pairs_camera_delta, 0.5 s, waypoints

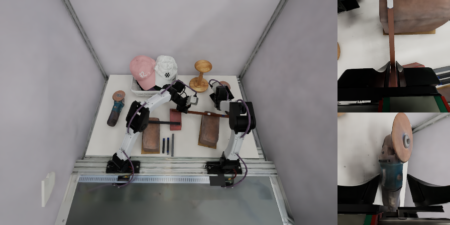R 420 -108 1118, 42 -37 83, 72 -42 -56, 84. L 124 -11 1024, 71 49 50, -22 84 -50, 14. Camera 964, -1 -51 -86

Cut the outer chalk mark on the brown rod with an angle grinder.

R: position x=-20 y=+29 z=+0 rotation rx=-3.4 ry=-7.1 rz=+2.5 | L: position x=-2 y=+5 z=+4 rotation rx=+0.0 ry=-1.3 rz=+0.2 grip=-14
